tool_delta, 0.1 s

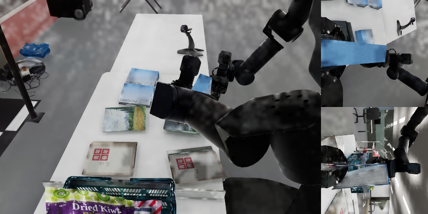R 189 604 797, -43 -7 -90, -90 0 43, 2. L 119 548 702, 35 60 72, 90 0 -44, 46. Camera 764, 0 63 78, 100 0 0

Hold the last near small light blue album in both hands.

R501502500499500500498 L500502504499500500485
